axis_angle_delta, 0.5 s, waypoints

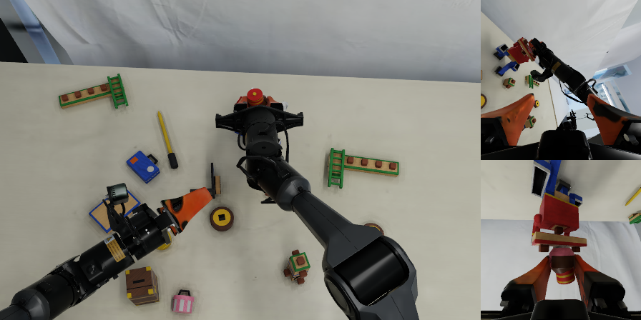R 523 -53 189, 87 5 -50, -6 100 0, 42. L 279 43 262, 62 -78 -1, -26 -22 94, 99. Camera -17 -42 989, 46 2 -89, 4 -100 0

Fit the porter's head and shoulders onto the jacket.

right position: 0.1 -0.6 -0.6; rotation: -0.02 0.02 1.00 1.0; gripper: 0.0
left position: 0.0 0.0 0.0; rotation: 0.68 0.51 0.53 0.1; gripper: 10.0
